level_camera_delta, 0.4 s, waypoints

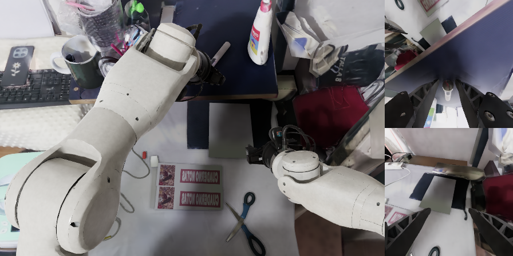R 204 890 400, -14 74 66, 98 -1 21, 82. L 36 691 517, 30 83 48, -85 0 53, 35. Camera 1051, 0 89 46, 100 0 0

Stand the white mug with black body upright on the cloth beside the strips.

R500500500500500500501 L458410424513464462501
